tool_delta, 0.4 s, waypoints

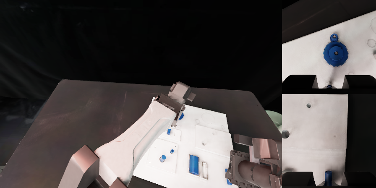R 336 526 40, 9 94 34, 97 -1 -25, 11. L 137 510 252, 33 85 42, 79 -1 -61, 10. Camera 550, 2 78 63, 100 -2 0

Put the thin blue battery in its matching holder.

R500500500500500500489 L497500504500499501490
